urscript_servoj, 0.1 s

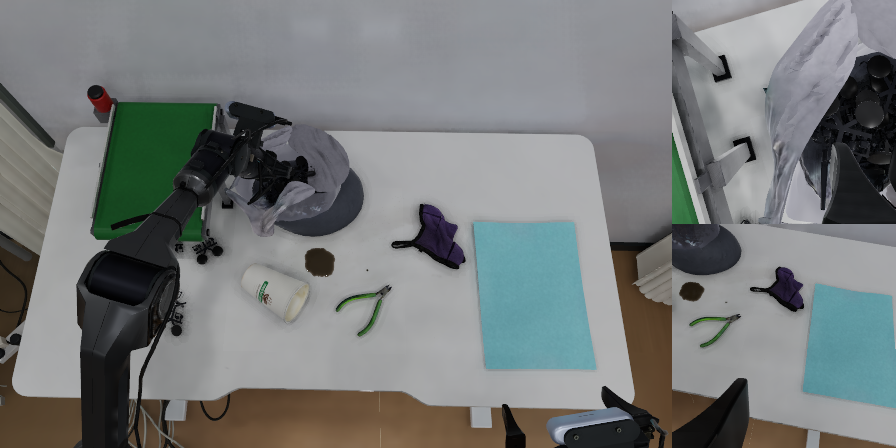R joints 2 -1 -25 4 70 -9, 90 -286 355, 75 9 -66, 16 -99 5, 125. L joints -15 131 -105 0 41 0, 526 138 198, 38 -13 -92, -30 -95 1, 27. Camera 43 -4 1116, 37 0 -93, 0 -100 -1
servoj([0.0300, -0.0173, -0.4324, 0.0784, 1.2155, -0.1522]) # right
rq_move(0) # right
servoj([-0.2638, 2.2921, -1.8295, 0.0013, 0.7119, 0.0011]) # left
rq_move(200) # left

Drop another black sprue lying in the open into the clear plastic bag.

servoj([-0.2639, 2.2834, -1.8276, -0.0031, 0.7247, 0.0070]) # left
rq_move(198) # left
